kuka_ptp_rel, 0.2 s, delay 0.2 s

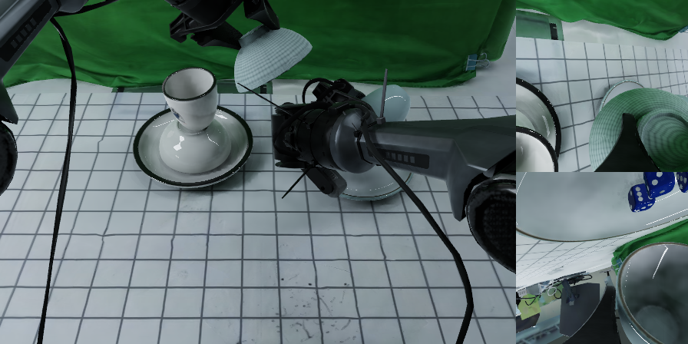R joints 37 134 -95 -77 59 -45, 503 -157 90, 68 -58 -46, 72 65 25, 72. L joints -18 134 -136 -28 61 -14, 535 21 210, 40 -60 -70, -13 -79 60, 49. Camera 20 13 505, 67 0 -74, 1 -100 1

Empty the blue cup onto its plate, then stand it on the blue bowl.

R: PTP_REL {A1 -2.69, A2 -1.72, A3 -1.90, A4 8.39, A5 -1.65, A6 -3.24}
R: GRIP(31.8)
L: GRIP(7.1)
